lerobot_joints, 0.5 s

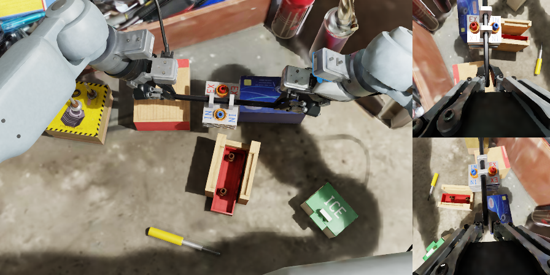R joints -36 44 -20 92 6 -31 -52, 423 -120 178, 11 49 -87, 98 -22 0, 12. L joints 12 -53 41 -71 -4 11 66, 471 91 178, -11 -44 -89, -98 22 1, 12. Camera 110 67 1177, 26 -3 -97, -13 -99 0
{"right_j1.pos": -36.1, "right_j2.pos": 43.7, "right_j3.pos": -20.4, "right_j4.pos": 92.4, "right_j5.pos": 6.1, "right_j6.pos": -31.2, "right_j7.pos": -51.6, "right_grip.pos": 12, "left_j1.pos": 12.0, "left_j2.pos": -53.3, "left_j3.pos": 41.3, "left_j4.pos": -70.8, "left_j5.pos": -4.1, "left_j6.pos": 10.6, "left_j7.pos": 66.5, "left_grip.pos": 12}

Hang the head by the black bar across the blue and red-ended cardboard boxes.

{"right_j1.pos": -27.9, "right_j2.pos": 50.0, "right_j3.pos": -23.1, "right_j4.pos": 79.7, "right_j5.pos": 3.6, "right_j6.pos": -25.7, "right_j7.pos": -57.2, "right_grip.pos": 0, "left_j1.pos": 9.7, "left_j2.pos": -58.1, "left_j3.pos": 40.6, "left_j4.pos": -60.3, "left_j5.pos": -4.3, "left_j6.pos": 7.4, "left_j7.pos": 67.0, "left_grip.pos": 0}
